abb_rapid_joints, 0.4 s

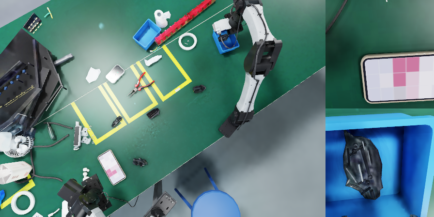R joints -44 132 117 -68 1 -104, 344 -643 88, 9 -10 -99, 86 -49 13, 38. L joints 8 91 77 -74 -5 -63, 282 365 153, 3 9 -100, 95 -33 0, 97. Camera 240 18 1025, 9 -12 -99, -75 -66 1
T_ROB_R: MoveAbsJ [-43.6,131.6,117.3,-68.2,0.5,-104.4], vmax, fine, tool0;
T_ROB_R: g_MoveTo 37.7;
T_ROB_L: MoveAbsJ [8.1,91.0,77.3,-73.9,-5.1,-62.8], vmax, fine, tool0;
T_ROB_L: g_MoveTo 96.9;

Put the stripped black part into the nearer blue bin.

T_ROB_R: MoveAbsJ [-43.7,129.7,115.9,-68.1,0.0,-104.4], vmax, fine, tool0;
T_ROB_R: g_MoveTo 36.6;
T_ROB_L: g_MoveTo 96.7;
